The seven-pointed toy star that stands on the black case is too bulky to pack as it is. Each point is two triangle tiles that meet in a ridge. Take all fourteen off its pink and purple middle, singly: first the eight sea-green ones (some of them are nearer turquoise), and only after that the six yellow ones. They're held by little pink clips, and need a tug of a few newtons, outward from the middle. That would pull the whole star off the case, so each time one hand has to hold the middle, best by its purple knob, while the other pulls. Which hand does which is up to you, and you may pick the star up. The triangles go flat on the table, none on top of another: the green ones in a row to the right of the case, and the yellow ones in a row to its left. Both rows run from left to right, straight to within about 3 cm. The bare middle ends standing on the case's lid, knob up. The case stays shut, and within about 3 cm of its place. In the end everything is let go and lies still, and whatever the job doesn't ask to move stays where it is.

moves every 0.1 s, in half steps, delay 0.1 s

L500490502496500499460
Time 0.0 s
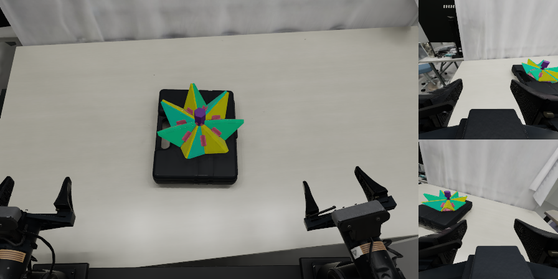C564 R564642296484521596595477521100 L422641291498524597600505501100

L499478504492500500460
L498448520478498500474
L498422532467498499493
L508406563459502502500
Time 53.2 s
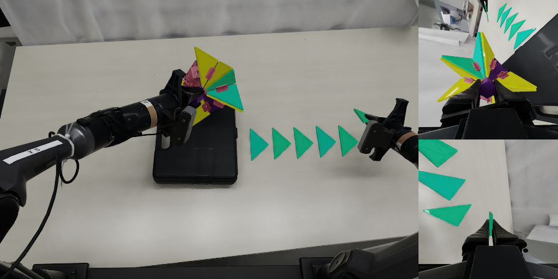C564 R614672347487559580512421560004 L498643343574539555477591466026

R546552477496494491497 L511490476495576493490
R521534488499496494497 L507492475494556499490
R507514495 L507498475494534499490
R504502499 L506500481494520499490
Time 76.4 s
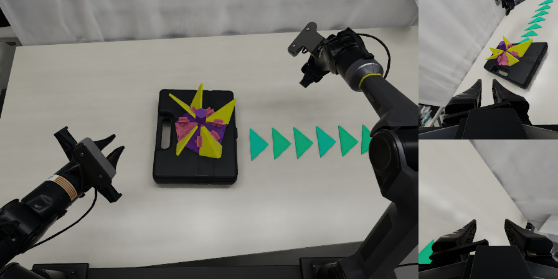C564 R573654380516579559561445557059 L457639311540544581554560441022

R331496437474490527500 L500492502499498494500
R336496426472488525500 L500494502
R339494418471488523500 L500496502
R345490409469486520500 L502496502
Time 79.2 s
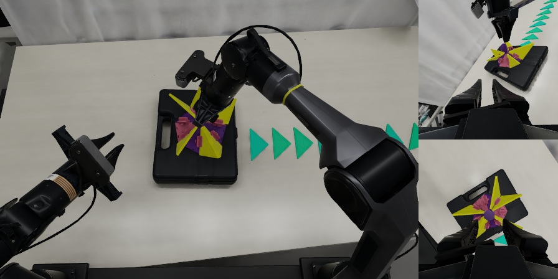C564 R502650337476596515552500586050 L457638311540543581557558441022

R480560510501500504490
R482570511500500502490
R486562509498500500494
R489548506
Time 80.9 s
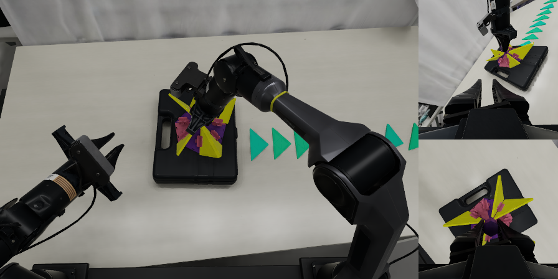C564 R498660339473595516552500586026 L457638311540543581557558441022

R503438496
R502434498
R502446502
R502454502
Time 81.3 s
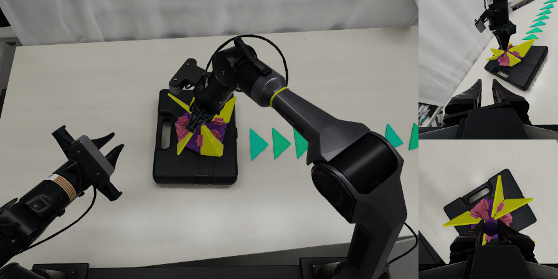C564 R498657338475596512550502586026 L457638311540543581557558441022

R501460504505502503490
R501462504505502503490
R501460504505502503490
R501462504505502503490
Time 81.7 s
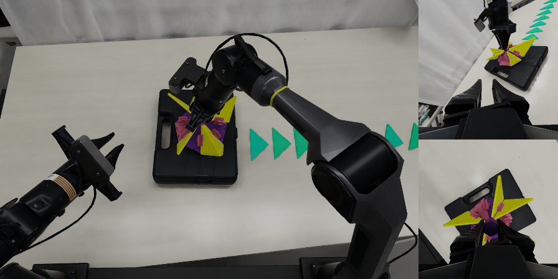C564 R498656338475596512550502586026 L457638311540543581557558441022

R501466504505502503490
R501476504
R502490502
hold
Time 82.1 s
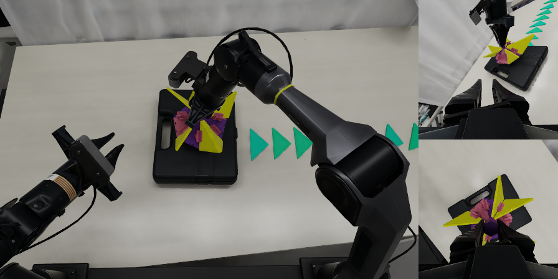C564 R497651338473595514551501586026 L457638311540543581557558441022

hold
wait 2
R500500502497510504490 L502500500502500502500
R500498502493520507490 L502498500504502503500
R499496506485546515490 L506496501508506510500
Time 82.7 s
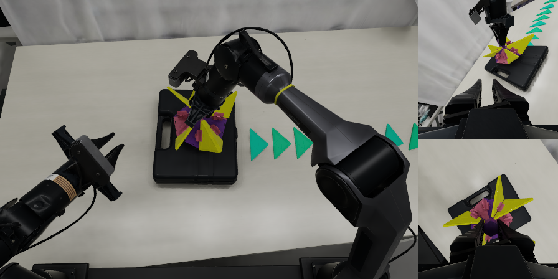C564 R497651338473595515553502585026 L457638311540542581556559441022

R498492510475568523490 L512494502512510513500
R493490513465592534490 L518492504515514515500
R489486514457606540490 L522490502519518518500
R487486514452614543490 L522490502521518519500
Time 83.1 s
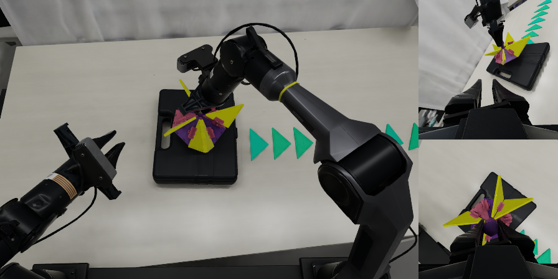C564 R498650340469594513580518557026 L458637312542539582548567443022

R485486513448618545490 L522492502520518520500
R487488512444616544490 L520492502520518520500
R488490510440616543490 L520494502520516520500
R488492508437614540490 L520492502522516521500
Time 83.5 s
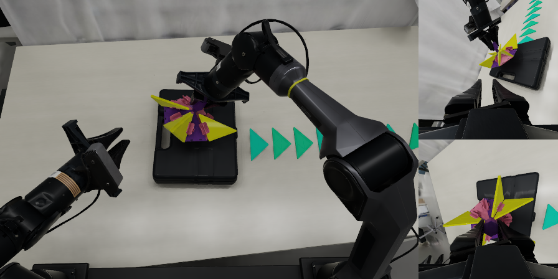C564 R497648343459590512590543489026 L461635313546535582535577447022

R486490507435612540490 L518492502524516523500
R485490505430610541490 L516494503522514523500
R485490505428610541490 L516496503520514522500
R483490503427606538490 L516494503522512523500
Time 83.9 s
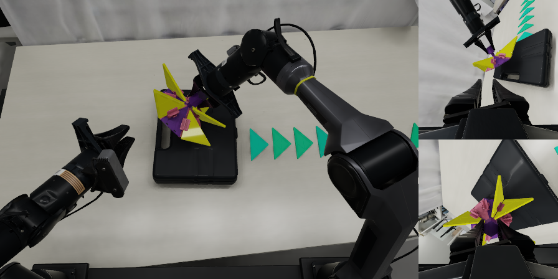C564 R496647344450586511553540425026 L463634314549531582520587455022

R483490503427602538490 L516492503522512521500
R484490501438582532490 L515490505524512521500
R485492503450566526490 L515492505522510521500
R489494502470540518490 L525500519514510519500
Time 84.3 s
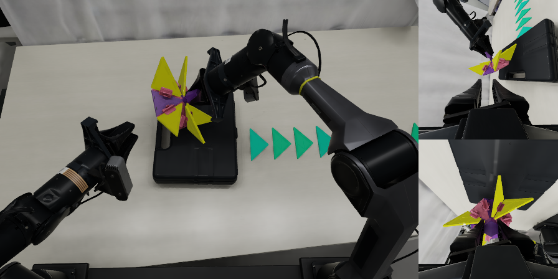C564 R494646344442581510500512401026 L466633315551527582506594466022

R491496502483524511490 L532508535507508518500
R494498501493512507490 L531512539500506510500
R496498501495506505490 L528514534498504508500
R496500501497504505490 L519510518
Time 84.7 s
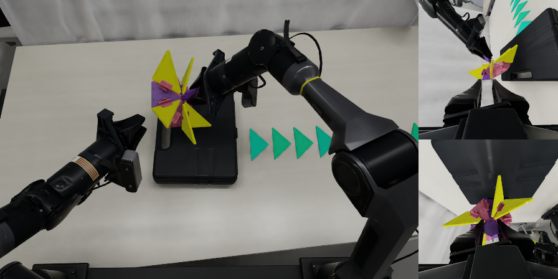C564 R494645345440579511487503401026 L470634320552528581497595469022

R496500499497504504490 L511506506
R496500499 L504502501
hold
hold
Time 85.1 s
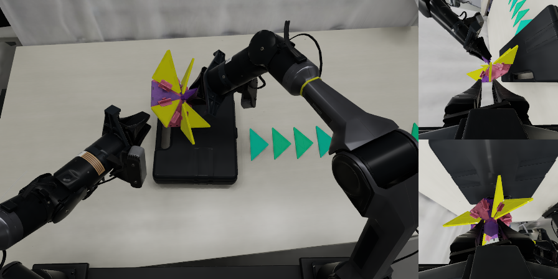C564 R493645345439579511485502401026 L471635322552530580495595469022

hold
hold
hold
L511508508498502502500
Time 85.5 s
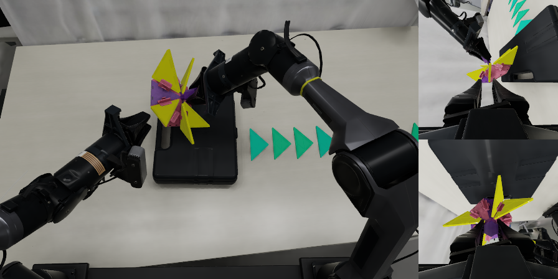C564 R493645345439578511485502401026 L471635322552530580495595469022

L521516517495504503500
L527520528493504503500
L530520535493504503500
L528518532493502503500
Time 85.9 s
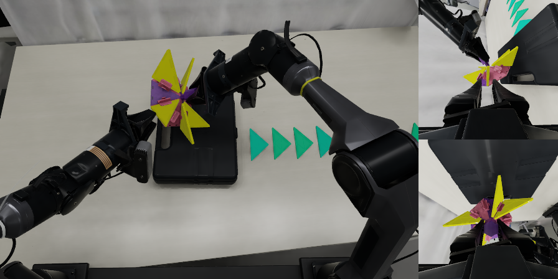C564 R493645345439578511484502401026 L474637325552532579493594466022

L527516528
L518512520
L511510515
L506504509498502502478
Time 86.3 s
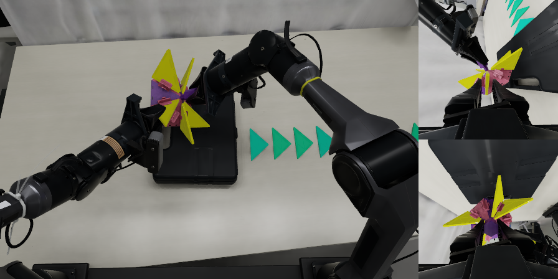C564 R493645345439578511484502401026 L478640330553535577492593464022

L503502505500502500478
L500500500500500500491
hold
hold
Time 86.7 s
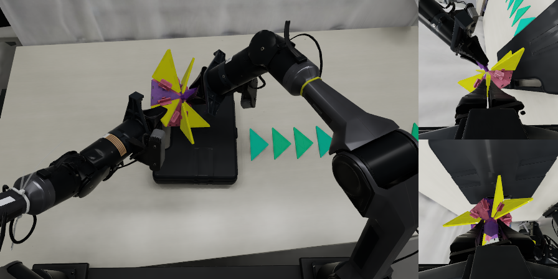C564 R493645345439578511484502401026 L479640331553535577492593464004

hold
L492498488
L488494477
L468482449505500497496
L450474425507498495496
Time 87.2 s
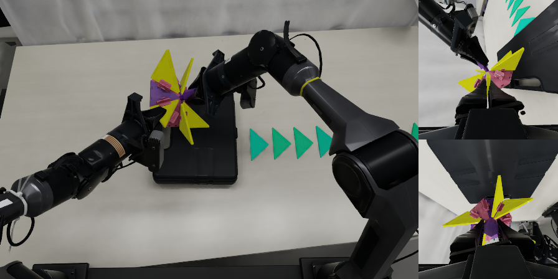C564 R492644343438578510486501401026 L477639328553534578492593465004

R506504509 L429476410511494494496
R508504510 L416480409512490492496
R503506505 L425508448505486497496
R500506500 L438526485498482502496
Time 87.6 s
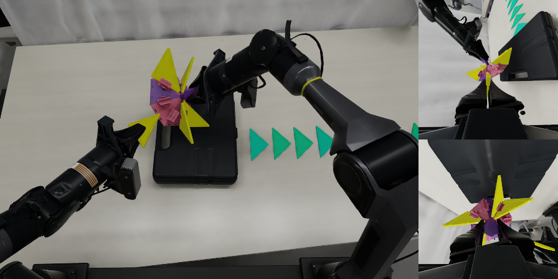C564 R493644345438578511484502401026 L468635316552528581496595470004

R498504500 L461560541482480507496
L473582580473478511496
L477610603469478514496
L476628609466478516496
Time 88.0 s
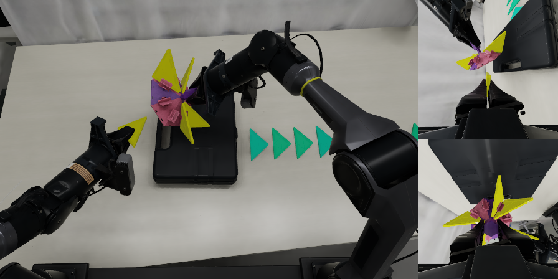C564 R493645345439578511484502401026 L462646322542539582495591460004

L472628596471478514496
L469630581473480513496
L470618559478484510496
L473604541484488509496
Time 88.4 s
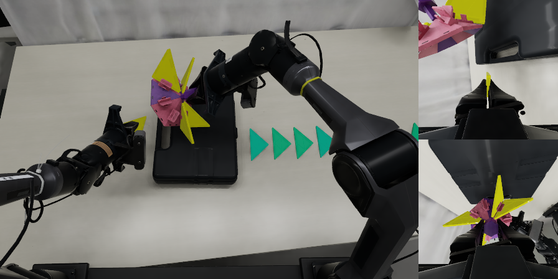C564 R493645345439578511484502401026 L458668337529557577493582443004

L483570523493492505496
L489540512
L494514507
L495504505
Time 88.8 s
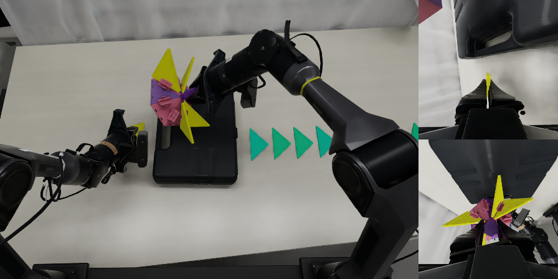C564 R493645345439578511484502401026 L456680340524562575494578438004

L495500505
L495500503
L495498503
L495498503
L496500501
L498500502
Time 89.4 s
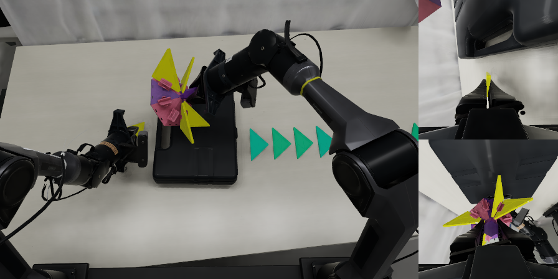C564 R493645345439578511484502401026 L456680340524561575494578438004

R500500500508490500490 L498500498500500500540
R500500500516482499490 L497500495500500500540
R499502504537458497490 L491500476500500500535
R497502505556440495490 L484500456498500500516
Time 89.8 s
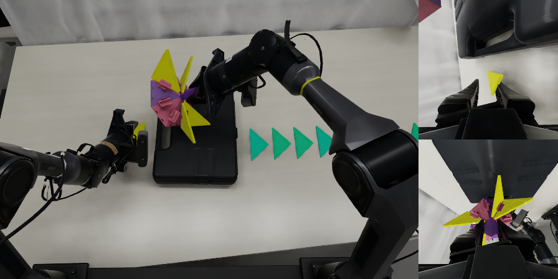C564 R493645345439578511491507401026 L456680340524561576494579439039

R496502509575422493490 L492484441501502496505
R497500514587412491490 L500464441506502493500
R497498514596406489490 L522422451512504482500
R497496514600404488490 L543392458515506475500
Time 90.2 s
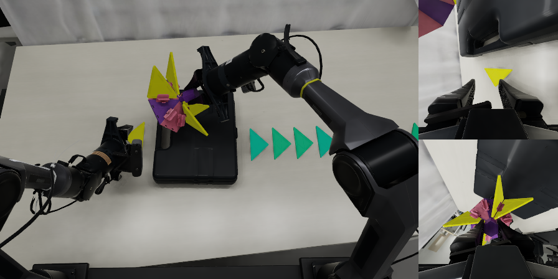C564 R492646346436576513535543417026 L454676333525559577496580440049

R496494511600408488490 L557368452519508467473
R496490511600410488490 L559366441515510464473
R496488509586426489490 L552370427514512462484
R498486508571440490490 L545376421512514462500
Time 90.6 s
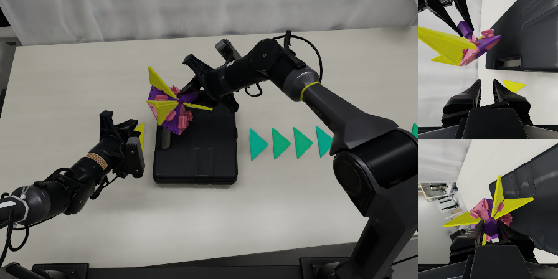C564 R490646346432572515569569477026 L463652328538541583509588453024

R501488506546464495490 L543412441504512468500
R501488504529482498490 L544442464499512477500
R503490505514494501490 L538482492492508490500
R503490505508500502490 L533496509491506496500
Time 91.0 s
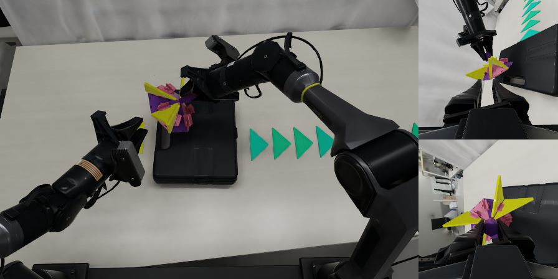C564 R490646346431571517572568510026 L469637320548529583522587457022

R502490502 L521504508492504498500
R502490502 L512510502494502501500
R502490502 L507510495
R502492502 L507510495
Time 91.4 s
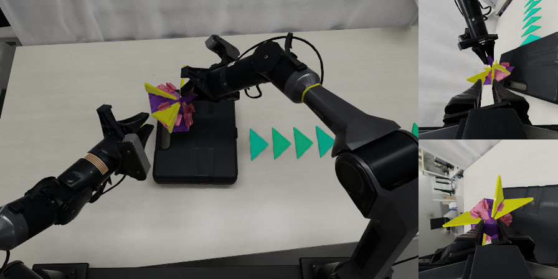C564 R490645347431570518572568511026 L472636322550529582523586455022

R502494502 L505510497
L505508497
L503506496
L503504496
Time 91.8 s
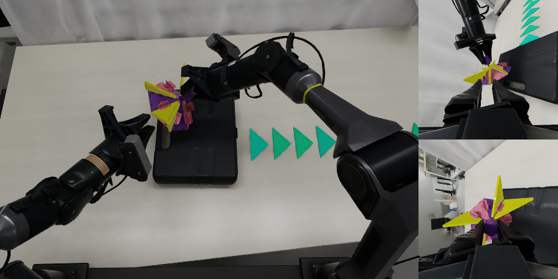C564 R490644347431569519572569512026 L473636322550531581522586454022

hold
hold
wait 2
L508506512498500502500
L516512522495502503500
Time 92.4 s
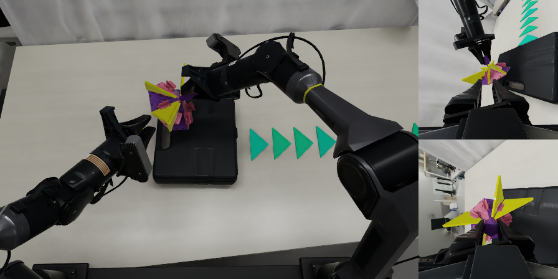C564 R490645347431569519572569512026 L473637322550531581522586453022

L522516533495502503500
L523518535495502503500
L521518535
L520514533498500502500
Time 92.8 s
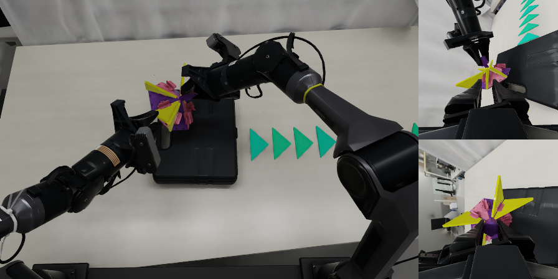C564 R490645347431569519572569512026 L476640326550535579520584450022

L513508525
L510500520
L506498511502500500478
L503494507502500498478
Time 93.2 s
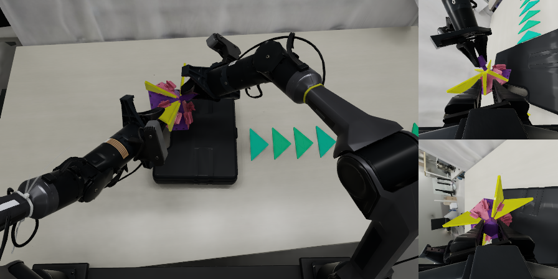C564 R490645347431569519572569512026 L479643330549538578519583448016

L501494504502500498491
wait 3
L494492491
L488486479502500498496
L470476447507502495496
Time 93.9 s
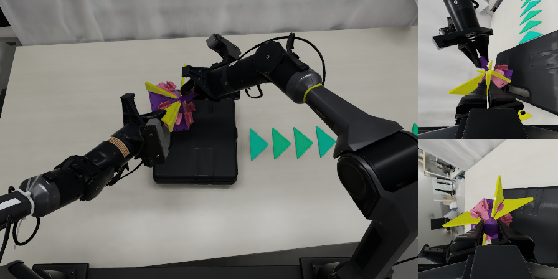C564 R490644346430569519572569512026 L479642330549537579519584449004

L451468419509502494496
R505504507 L434472403514500493496
R507506507 L423480399516496493496
R502506500 L428506444511492504496
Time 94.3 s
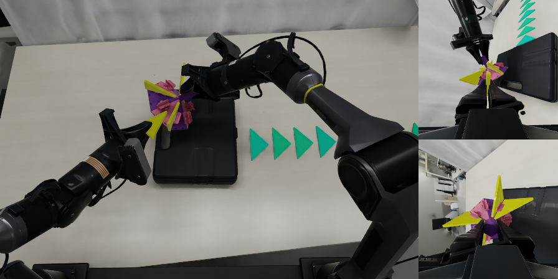C564 R490644347430569520571569511026 L471637318551531580522586453004

R499506496 L435524491507490516496
R499506496496500501490 L438554553498488530496
R499506496493504503490 L441580588492490541496
R501506494478520510490 L436604603483492542496
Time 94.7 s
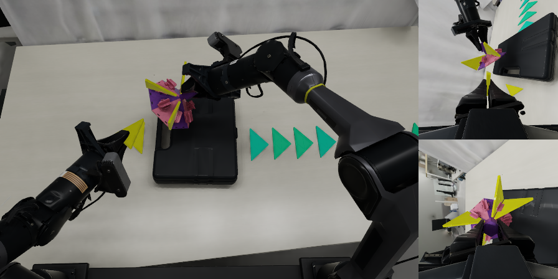C564 R490644347430569520571569511026 L460642318542534584517588456004

R503506495464536515490 L428614604481494541496
R505504497462540517490 L423614588481496533496
R504498499468534516490 L422618574482498529496
R502492498483520511490 L434608552486500520496
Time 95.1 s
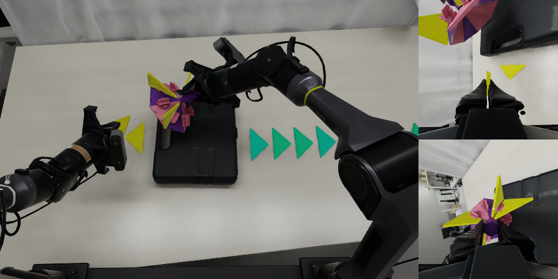C564 R491646347430569520568572488026 L447663334528554579500582443004

R500490498493510507490 L448596534489502514496
R500490498497506505490 L472564519496502507496
R498490498 L488538510
R498490498 L499514506
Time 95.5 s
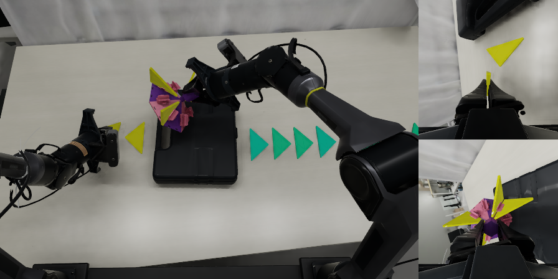C564 R491646347430568521565573480026 L439679339524562575495577437004

R500492498 L499500506
R500494498 L497496505
R500496498 L495494503
L495494503
